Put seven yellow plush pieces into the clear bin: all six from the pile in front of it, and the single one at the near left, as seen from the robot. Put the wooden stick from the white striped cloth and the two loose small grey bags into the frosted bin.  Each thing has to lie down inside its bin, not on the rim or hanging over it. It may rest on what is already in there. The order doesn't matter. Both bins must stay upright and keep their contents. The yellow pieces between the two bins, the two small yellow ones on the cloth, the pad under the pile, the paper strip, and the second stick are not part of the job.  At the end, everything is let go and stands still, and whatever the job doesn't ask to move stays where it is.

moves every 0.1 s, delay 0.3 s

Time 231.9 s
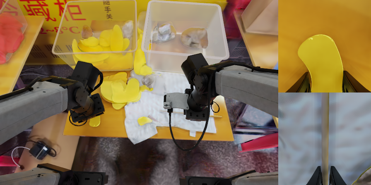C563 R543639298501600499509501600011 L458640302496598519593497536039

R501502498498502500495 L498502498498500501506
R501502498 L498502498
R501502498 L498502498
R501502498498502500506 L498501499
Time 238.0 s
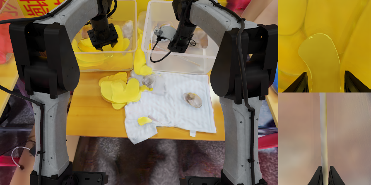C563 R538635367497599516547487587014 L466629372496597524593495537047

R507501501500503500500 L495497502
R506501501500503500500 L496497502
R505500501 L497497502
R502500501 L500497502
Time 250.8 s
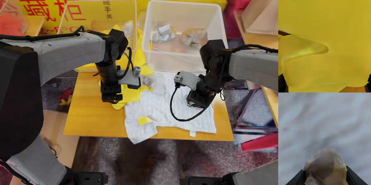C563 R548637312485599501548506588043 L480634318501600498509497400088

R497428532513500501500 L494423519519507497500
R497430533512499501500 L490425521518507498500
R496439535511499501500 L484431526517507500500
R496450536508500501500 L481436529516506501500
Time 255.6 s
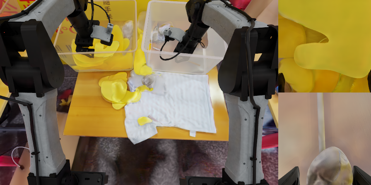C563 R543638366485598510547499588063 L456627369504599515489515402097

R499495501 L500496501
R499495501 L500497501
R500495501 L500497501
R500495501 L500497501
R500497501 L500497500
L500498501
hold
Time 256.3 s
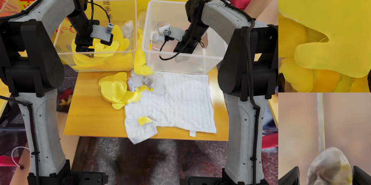C563 R543637366485598510548498588063 L456627369504599515489516402097

hold
R501493500 L500487501502498500500
R500486500 L500476503505495498500
R500473501501501501500 L503458502508488495500
R500462504503503501500 L505442499510482493500
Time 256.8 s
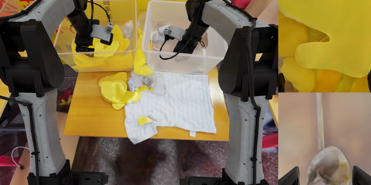C563 R543636366485598511548497588063 L456627370504599516489516402097

R500456504505505501500 L509434494512478490500
R501453503506507501500 L512434490513476488500
R501454500506508500500 L516447480509476486500
R501456498505509500500 L519461475506476484500
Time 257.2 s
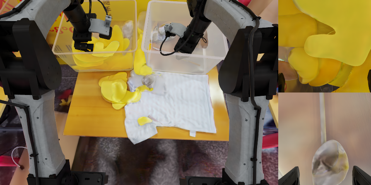C563 R543630365485598510549498587063 L456617370505598522499522402097

R502458494505510500500 L523474471503476483500
R502459492505511500500 L527479468502477482500
R503461487504511500500 L527483466502476482500
R503466482502511500500 L527486464502476482500
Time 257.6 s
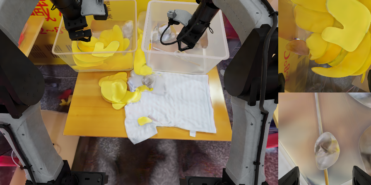C563 R544616365486598516555494583063 L457598365508593536524533409097

R504476478501511500500 L526492463501476482500
R504482477500511500500 L525497462500476481500
R504486479500510500500 L523504462498476481500
R504487481501509500500 L522509462497475481500
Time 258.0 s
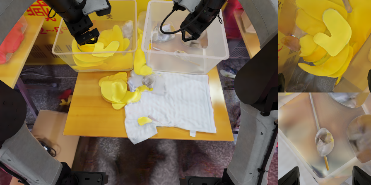C563 R544601361487596525564489576063 L463591356512590542548532418097

R504490481500508500500 L522515463496475482500
R504491480500508500500 L521519463496475482500
R504492479500508499500 L518524465495475483500
R504494478501507499500 L515528466494474484500
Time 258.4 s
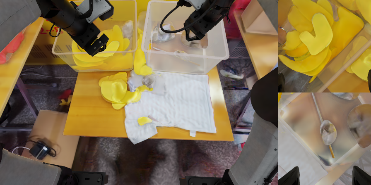C563 R546594354490595528571487570063 L469590344516587547569524432097

R504495478501507499500 L512533469493474486500
R505496477500507500500 L510537471493473487500
R505499477500506500500 L508540474493473488500
R505501477500506499500 L506542475492474489500
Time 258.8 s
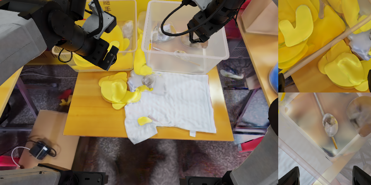C563 R546589347491595531575486564063 L475596334520585548585509448097

R505502476499505499500 L504544478492475491500
R505503476499505499500 L503545480492476492500
R505504478499503499500 L502543483492478494500
R504506481 L500540485492481496500
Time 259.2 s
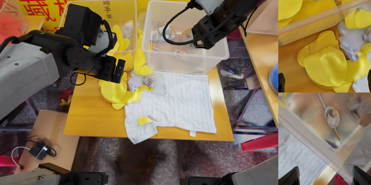C563 R548585338493594534579484560063 L478608327519586547595496469097

R503506485 L499537488493484497500
R502508488 L498537489493487499500
R502509490 L498534489493490500500
R502509492 L498530489494492501500
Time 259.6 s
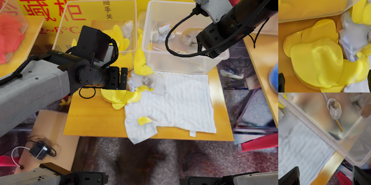C563 R549584330494593535580484557063 L478617324517587546598487488097

R502508494 L498526490494493502500
R502508496 L498525491495494502500
R502508496 L498524492495495502500
R502509496 L498524491495496502500
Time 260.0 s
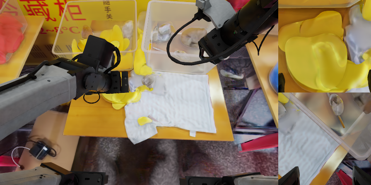C563 R549584326494593535580484557063 L478623322515588544599484497097

R501508497 L498522491496496502500
R501508498 L498520490496497503500
R501508498 L497520490496497503500
R501509499 L497519491496498503500
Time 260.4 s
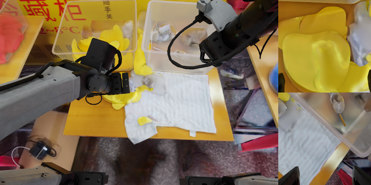C563 R550584325494593535580484557063 L478626322514589543599484501097

R501508500 L497518491496498503500
R501508501 L498516492496498503500
R501508501 L498515492497498503500
R501508501 L498514492497499503500
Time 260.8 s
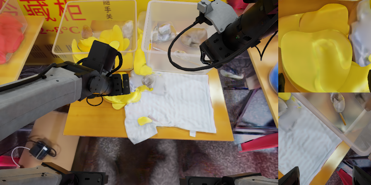C563 R550584324494593536580484557063 L478628322514589543599484502097

R501507501 L497514492497499503500
R500506501 L497512494497499502500
R500506501 L498508496
R500505501 L500503499
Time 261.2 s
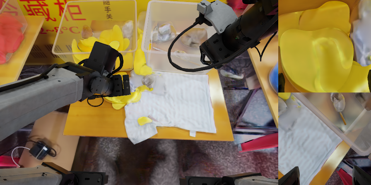C563 R550585324494593535580484557064 L478629321513590542599485503097

R500504501
R500503501
R500502501
hold
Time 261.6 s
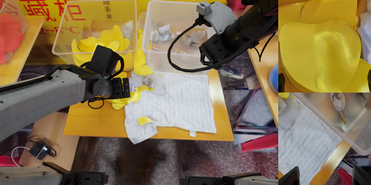C563 R550586324495594535580484557064 L478632320511591540599486504097

hold
hold
hold
L497502501
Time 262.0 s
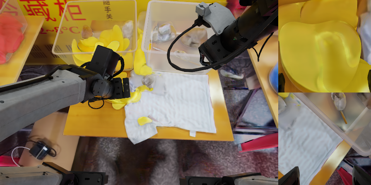C563 R550586324495594534580484557064 L478632320511591540599486504097

L495505502499500498500
L494508501498501498500
L494511499496502498500
L496511498496502499500
L498510497496502499500
L499508496496502499500
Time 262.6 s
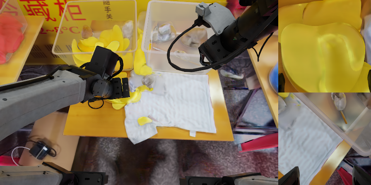C563 R550586324495594534580484557064 L477633321511591540599486505097

L499506497496502500500
L499504500497502499500
L499501504
L499500508
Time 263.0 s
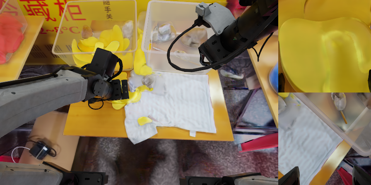C563 R550586324495594534580484557064 L476636320510592537599487505097

L499499511
L500498510
L500498507
L500498506
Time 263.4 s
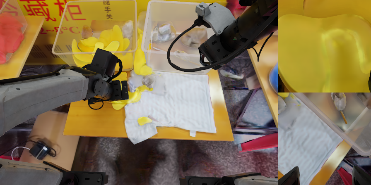C563 R550586324495594534580484557064 L476638320511593535599487505097

L500498506500502499495
L500498504500501499495
L500498502500501500492
L501498501500501500495
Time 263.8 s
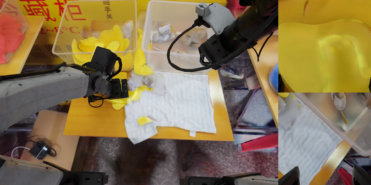C563 R550586324495594534580484557064 L476638322511593535599487505097

L501498501500500500495
L501498501500500500506
L500499500
L500499500
